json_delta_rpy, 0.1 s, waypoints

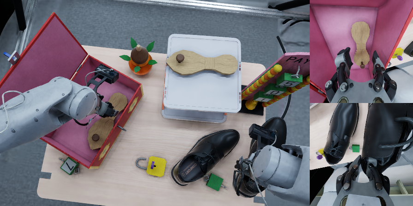R 248 -270 148, -1 0 -100, -29 -96 0, 8. L 396 180 118, 14 -16 -98, -35 -93 10, 60. Camera 230 0 943, 24 3 -97, 12 -99 0

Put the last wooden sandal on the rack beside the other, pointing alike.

{"right": {"position": {"x": -0.2, "y": -0.2, "z": 0.0}, "grip": 0.00}, "left": {"position": {"x": -4.3, "y": -0.8, "z": -3.9}, "rotation": {"roll": 0.3, "pitch": 0.6, "yaw": 0.5}}}
